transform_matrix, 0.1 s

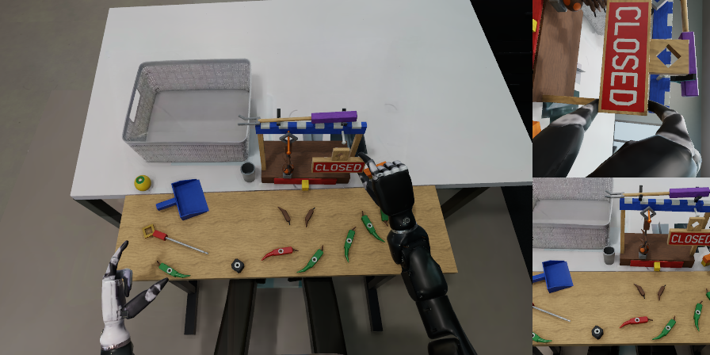R 515 -209 184, 87 46 -18, 17 6 98, 43, tips 2 84 169, 2 145 186, -10 96 122, -27 101 119, -48 106 117. L 320 257 169, 66 -75 7, 63 60 49, 95, tips -7 73 166, -6 181 169, 7 109 114, 24 112 115, 42 111 114. Camera 146 -12 862, 45 2 -89, -4 -100 -4
right matrix: -0.462 0.171 0.870 0.515 0.887 0.063 0.458 -0.209 0.023 0.983 -0.181 0.184; gripper: 0.043; thumb: 0.002 0.084 0.169; index: 0.002 0.145 0.186; middle: -0.010 0.096 0.122; ring: -0.027 0.101 0.119; little: -0.048 0.106 0.117
left matrix: 0.410 0.628 0.662 0.320 0.284 0.602 -0.747 0.257 -0.867 0.494 0.069 0.169; gripper: 0.095; thumb: -0.007 0.073 0.166; index: -0.006 0.181 0.169; middle: 0.007 0.109 0.114; ring: 0.024 0.112 0.115; little: 0.042 0.111 0.114

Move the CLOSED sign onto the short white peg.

right matrix: -0.460 0.158 0.874 0.522 0.888 0.060 0.456 -0.214 0.019 0.986 -0.168 0.187; gripper: 0.000
